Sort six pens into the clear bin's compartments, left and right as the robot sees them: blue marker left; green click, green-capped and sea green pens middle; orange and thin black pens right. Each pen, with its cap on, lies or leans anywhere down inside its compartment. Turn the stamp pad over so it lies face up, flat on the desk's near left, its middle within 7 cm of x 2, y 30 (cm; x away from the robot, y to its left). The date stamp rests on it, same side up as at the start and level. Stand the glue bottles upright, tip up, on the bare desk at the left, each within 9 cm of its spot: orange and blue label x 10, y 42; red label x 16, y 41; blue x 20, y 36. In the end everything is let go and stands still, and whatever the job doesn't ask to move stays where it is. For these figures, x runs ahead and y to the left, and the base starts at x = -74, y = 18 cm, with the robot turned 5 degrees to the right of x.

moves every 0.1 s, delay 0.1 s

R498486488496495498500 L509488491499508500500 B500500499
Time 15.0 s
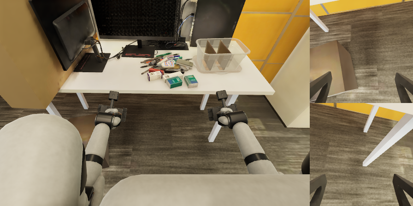C546 R586656387513565575597478503089e577604268 L446657386490565575598519497090e454604267

R494472477492489496500 L515475481497515500500
R494464473491486495500 L517469476497518501500
R495469471490487495500 L517474473496518501500
R494471469489487495500 L519476472495518500500
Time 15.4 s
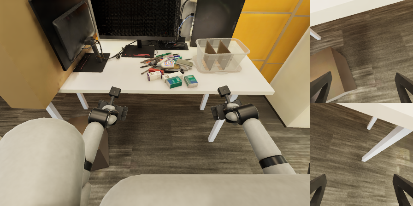C546 R585644379507571570595473518089e586601263 L453645380504566575596518478090e446603261

R494470469489486496500 L519475474495519501500
R495468471490486495500 L518473475496519501500
R496467471490487495500 L517472475496518501500
R497465472490488495500 L518473474496518501500
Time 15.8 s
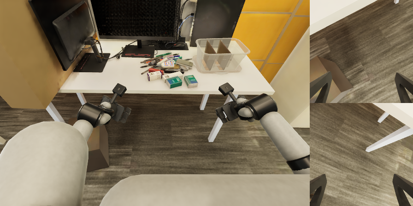C546 R582632366498581559587473540089e601593259 L463634370525570567586516452090e434596256

R498462474491487494500 L515471475497517501500
R497463474491487494500 L516471475497518501500
R498463473490487494500 L517472475496518501500
R497463473490487495500e532431507 L518472475496518501500
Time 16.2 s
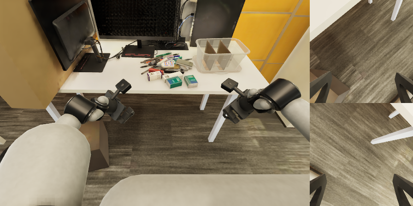C546 R580618354494588546576474559089e613576260 L471622360541572555571513431090e424587254

R498463473491487494500e531405508 L518470476497518501500e477466504
R502460476493488492500 L518468477497518501500e471451509
R503459476492488492500 L517467479498519502500
R502458476493488493500e492409490 L516467479499519503500
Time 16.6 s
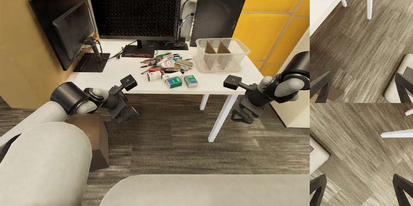C546 R577606341492595529562482576089e622543262 L480610349555574538550506414090e414571255

R500454478494487494500e487428482 L514467480499518503500e483408516
R500450482495487494500 L513468479498517503500
R499450484496487494500 L514465481499517503500
R497456479494487494500 L517465480499519502500
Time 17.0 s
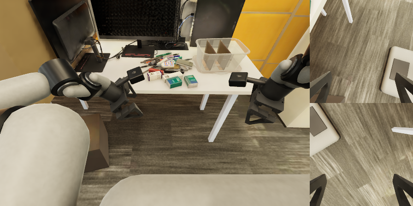C546 R576591329494599514546490588089e619516256 L488597340562576520527503404090e408541261

R495458476493487495500 L519463480500519501500
R495456479494486495500 L519465480499519501500
R495458476493486495500 L520465479499519500500
R497474487497492497500 L513479488500511500500
